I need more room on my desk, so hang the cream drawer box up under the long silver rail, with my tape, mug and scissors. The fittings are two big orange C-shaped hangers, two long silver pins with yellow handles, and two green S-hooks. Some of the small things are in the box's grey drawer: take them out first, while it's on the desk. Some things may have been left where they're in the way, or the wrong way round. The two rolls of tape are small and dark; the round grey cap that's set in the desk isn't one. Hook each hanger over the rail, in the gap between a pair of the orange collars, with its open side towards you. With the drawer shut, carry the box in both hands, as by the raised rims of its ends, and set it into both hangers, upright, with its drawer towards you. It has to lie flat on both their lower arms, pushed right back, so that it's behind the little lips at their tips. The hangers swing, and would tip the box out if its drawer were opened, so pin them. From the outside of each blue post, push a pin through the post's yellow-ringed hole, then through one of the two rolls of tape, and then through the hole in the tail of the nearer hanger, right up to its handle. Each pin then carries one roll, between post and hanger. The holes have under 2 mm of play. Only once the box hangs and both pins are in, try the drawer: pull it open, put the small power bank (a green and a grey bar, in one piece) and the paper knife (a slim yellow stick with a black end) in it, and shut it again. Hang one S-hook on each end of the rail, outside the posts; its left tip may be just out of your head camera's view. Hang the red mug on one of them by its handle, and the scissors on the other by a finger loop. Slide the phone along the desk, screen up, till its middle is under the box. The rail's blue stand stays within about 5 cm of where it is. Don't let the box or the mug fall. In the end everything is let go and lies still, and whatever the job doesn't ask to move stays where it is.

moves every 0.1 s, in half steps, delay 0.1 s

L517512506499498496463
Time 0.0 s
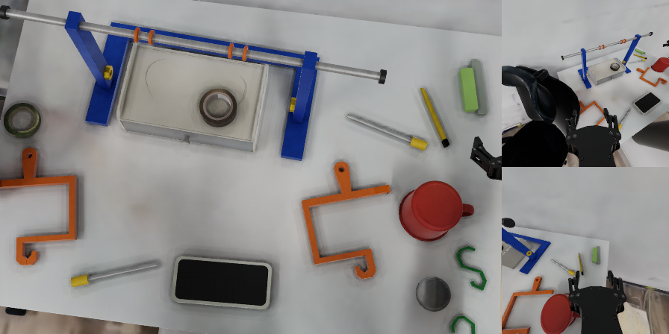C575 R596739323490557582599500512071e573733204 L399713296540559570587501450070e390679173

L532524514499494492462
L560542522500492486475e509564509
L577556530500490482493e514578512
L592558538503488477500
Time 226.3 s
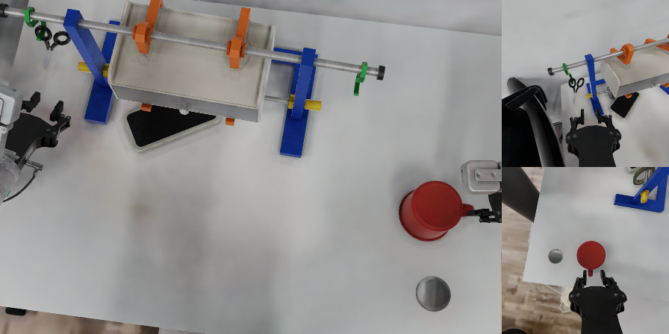C575 R587750301456590502498497600035e625663226 L421735337523549584594512467031e371679215

R519526493495498505500
R507514495
R500504498
hold
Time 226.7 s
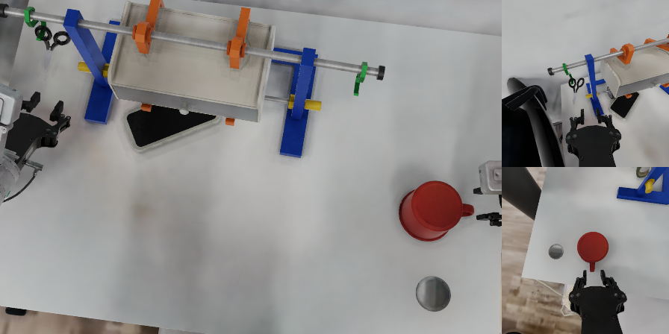C575 R591755300453588499497500600035e624665228 L421735337523549584594512467031e371679215

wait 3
R495516497499502504500
R492528497499506506500
R489534495499504504500
R485532496
R487524496
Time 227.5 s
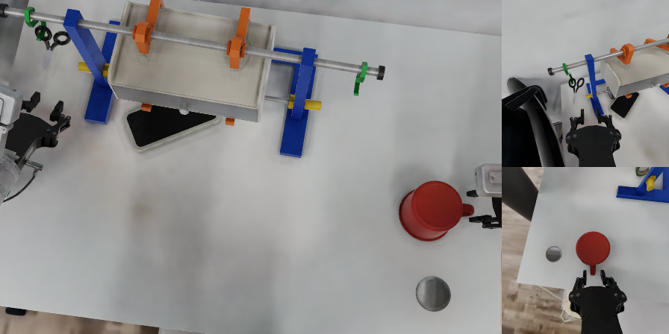C575 R589760300450587500499500600035e624667229 L421735337523549584594512467031e371679215

R491516495
R494512499
R494510499
R496506499498500500465
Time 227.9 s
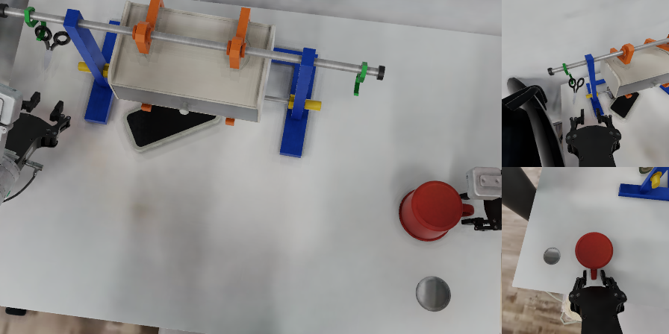C575 R588763300450587500499500600035e623668230 L421735337523549584594512467031e371679215

R498502498498500500465
R500500500500500500479
R500500500500500500488
R500500500500500500488
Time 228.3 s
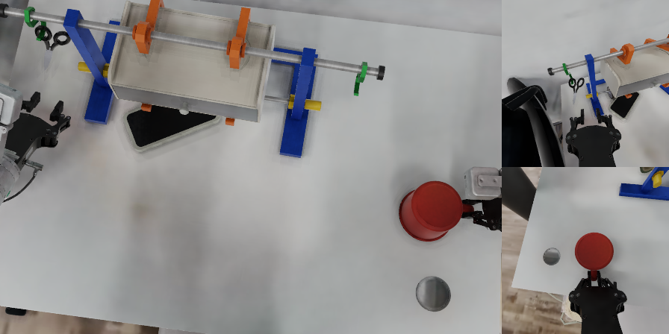C575 R587763300450587499499500600014e623668231 L421735337523549584594512467031e371679215

R500500500500500500488
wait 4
R500494500
R500488500
R500482500
R500478502
R498484502
R498492502
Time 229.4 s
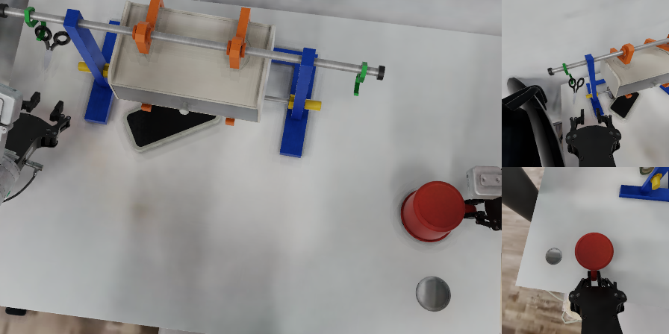C575 R588761299450587499499501600014e623667230 L421735337523549584594512467031e371679215

R498496502
R498496502
R498496502
R498496502
R498496502
R498496502
R500496502
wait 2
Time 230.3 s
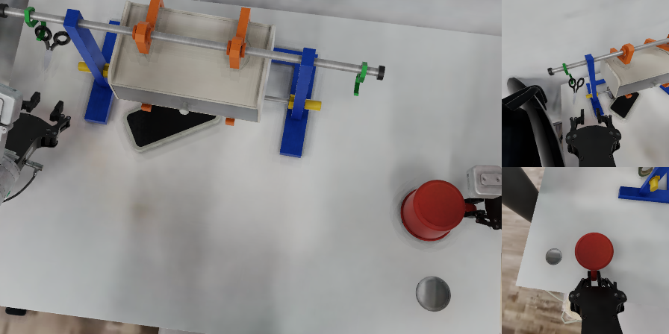C575 R587760300450587499499501600014e624667229 L421735337523549584594512467031e371679215

hold
R487492506514488498490
R471486512526476496490
R458478516534468495490
R456476518537462493490
R454476518537460493490
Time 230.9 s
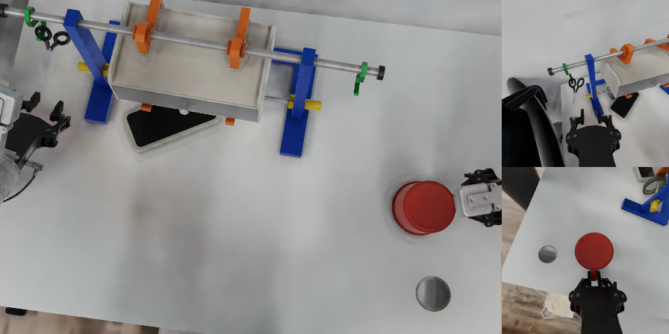C575 R582758303453588507480481596014e624666227 L421735337523549584594512467031e371679215

R454476520537460493490
R454476518535458491490
R454476518535458489490
R454476518535458489490
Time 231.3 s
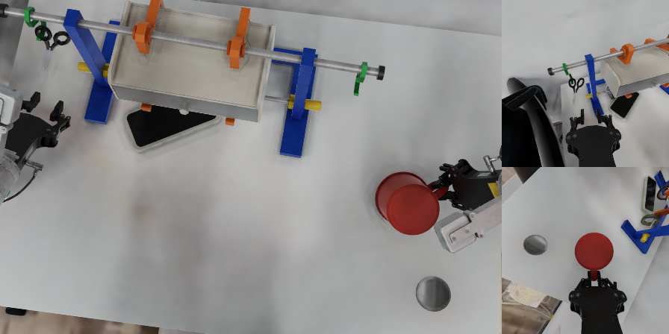C575 R574753307456588518451460577014e625665226 L421735337523549584594512467031e371679215

R454476518535458491490
R456476518535458491490
R458478518533458489490
R458478518535458489490e498512502
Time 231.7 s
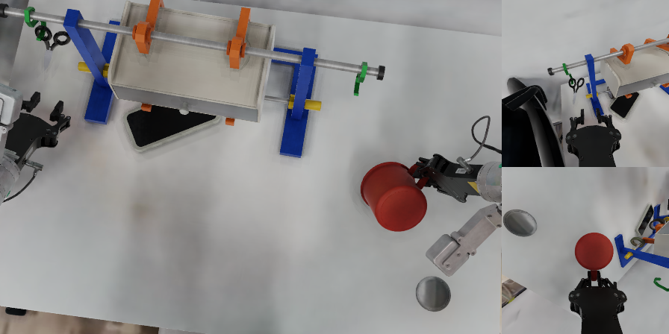C575 R566749311457586527427449546014e625664226 L421735337523549584594512467031e371679215

R456478518535458491490e500514502
R457484512533458493490
R461486513533458491490
R462484515535460493490
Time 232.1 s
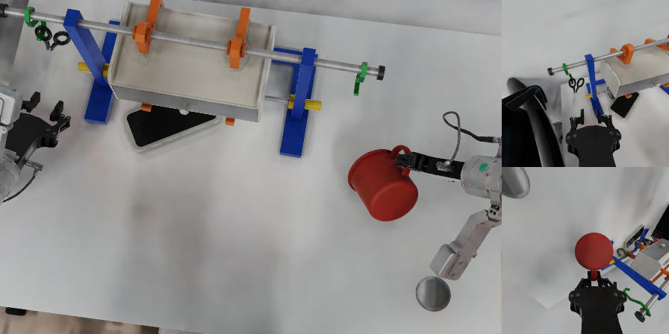C575 R558744316453581536415448506014e625666226 L421735337523549584594512467031e371679215

R464484515538460495490
R467484513538462495490
R468484515538464495490
R470484514538464499490
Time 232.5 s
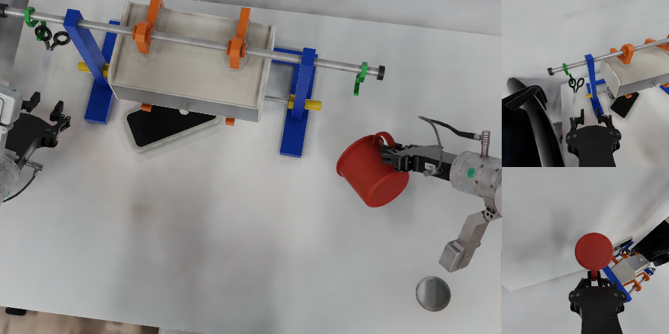C575 R551740320446572544416457466014e624667227 L421735337523549584594512467031e371679215

R472488514538462501490
R478492515539464503490
R478492515539466507490
R482494515538466509490
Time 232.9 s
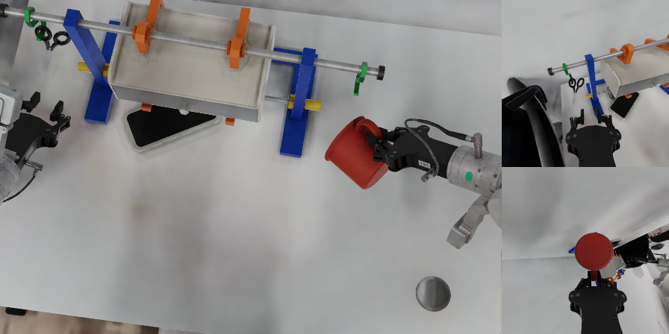C575 R545735324432557547431472433014e624668228 L421735337523549584594512467031e371679215

R484494514538466511490
R486494516537468517490e484540530
R486498516533466522490e477550541
R488504514527470522490
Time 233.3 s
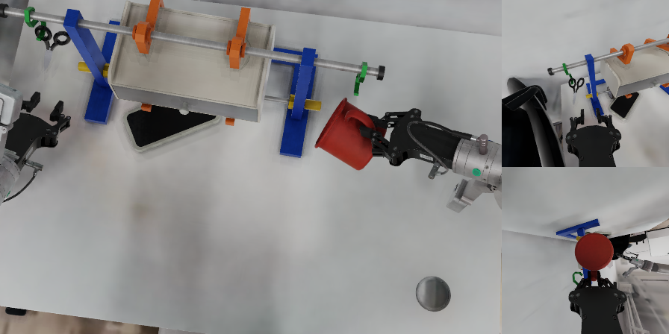C575 R542731327415534540454489412014e622673233 L421735337523549584594512467031e371679215

R490506514523476521490
R493506509512488512490
R497510505
R498504498
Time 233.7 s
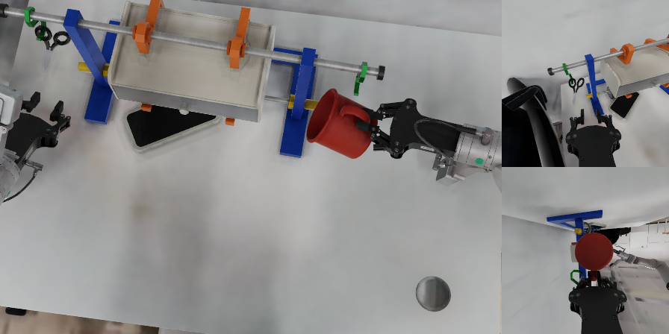C575 R540731329407519532467497406014e617680240 L421735337523549584594512467031e371679215

hold
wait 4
R502498514499496496490
R504498526501492492490
R503494536503494494490
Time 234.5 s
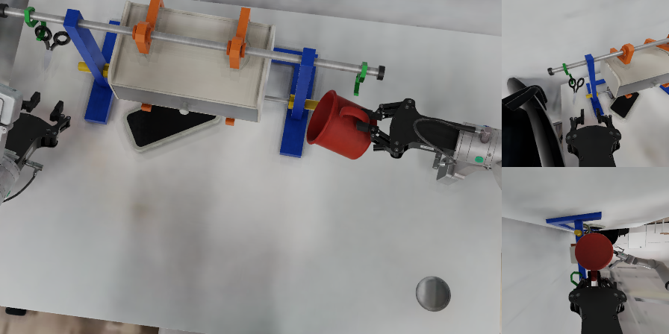C575 R540732330407521529469497405014e616681242 L421735337523549584594512467031e371679215

R503496536
R505500534500498500490
R506500529500496500490
R503498522
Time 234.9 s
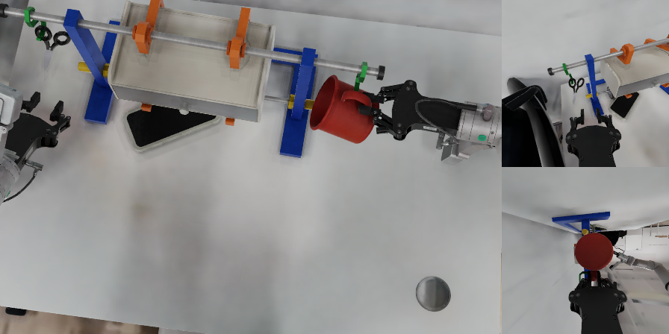C575 R541732336406522527472498404014e612682248 L421735337523549584594512467031e371679215

R501500520
R502504516
R502504514500498500490
R501502508
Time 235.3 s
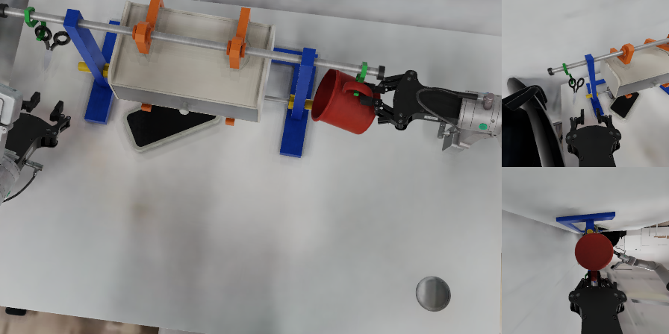C575 R542732339406522526473498404014e609683251 L421735337523549584594512467031e371679215

R499506506
R500510502
R500514502
R500510502
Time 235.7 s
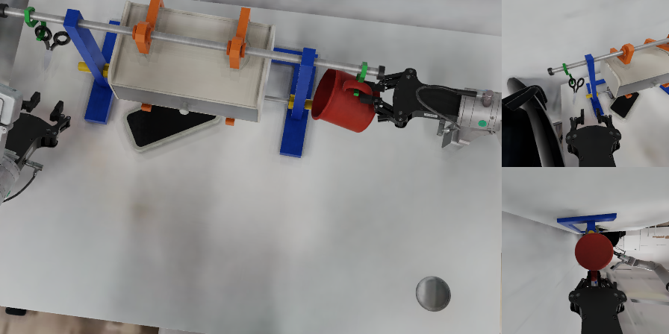C575 R542733340406522525474499403014e608684253 L421735337523549584594512467031e371679215

R500506500
hold
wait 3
R500500500500500500515
R500500500500500500515
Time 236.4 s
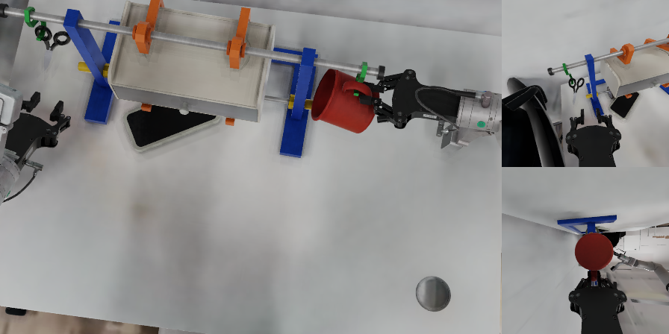C575 R542734341406522525474498404014e607684253 L421735337523549584594512467031e371679215

R500500500500500500512
hold
hold
hold
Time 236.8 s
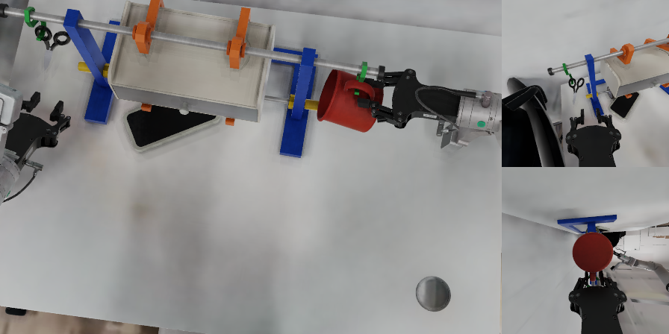C575 R542734341406522525474498404027e607684253 L421735337523549584594512467031e371679215

hold
R510498497
R520496495
R526494496
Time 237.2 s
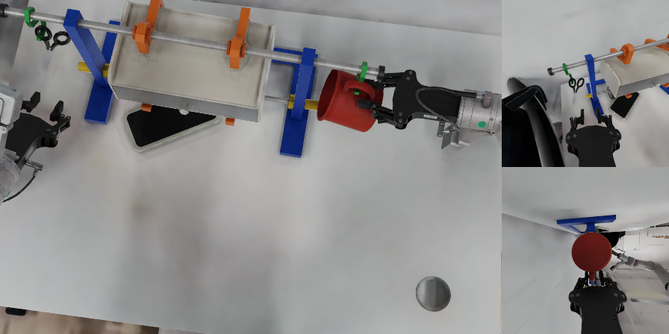C575 R543734340406522525474498403027e607684253 L421735337523549584594512467031e371679215

R528494496
R533492489
R541490486
R550488479
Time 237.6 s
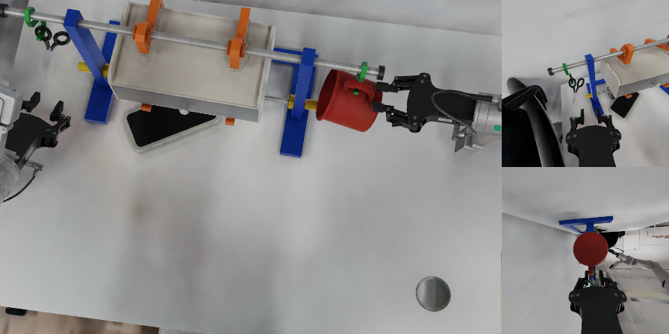C575 R548733338406522525474498403027e609684251 L421735337523549584594512467031e371679215

R553484475
R548486479
R538490485
R519494491
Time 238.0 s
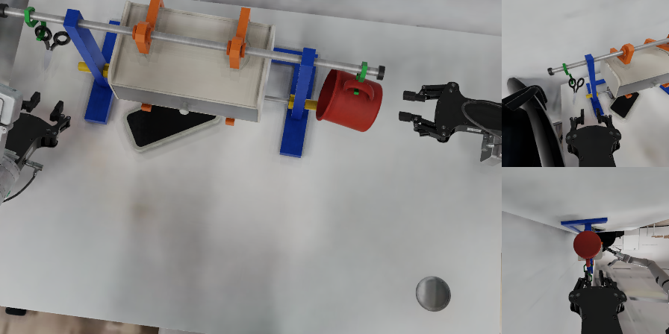C575 R558731334406522525474498403027e613682246 L421735337523549584594512467031e371679215

R508496499
hold
hold
hold
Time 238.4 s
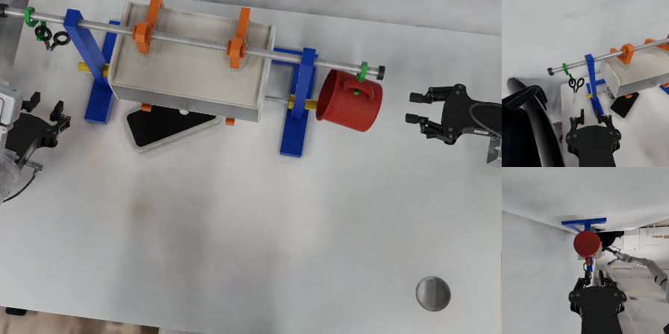C575 R559731333406522525474498403027e614681246 L421735337523549584594512467031e371679215

hold
hold
hold
hold
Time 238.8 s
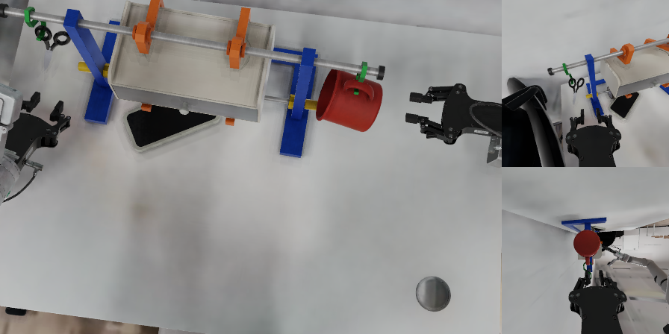C575 R559730333406522525474498403027e614681245 L421735337523549584594512467031e371679215

hold
hold
hold
hold
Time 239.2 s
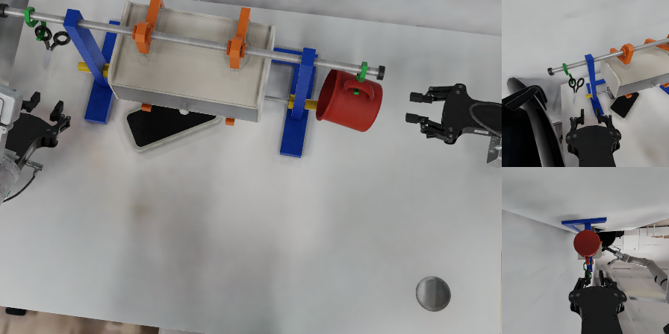C575 R559730333406522525474498403027e614681245 L421735337523549584594512467031e371679215

hold
hold
hold
hold
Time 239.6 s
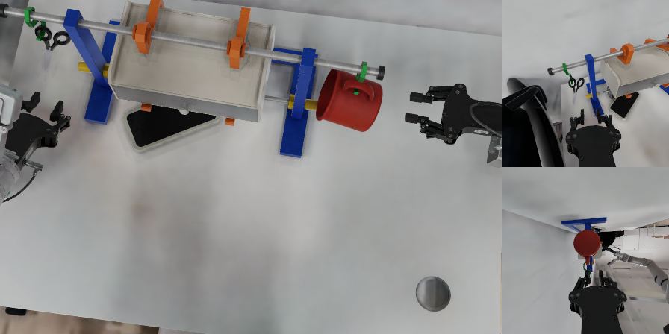C575 R559730333406522525474498403027e614681245 L421735337523549584594512467031e371679215

done
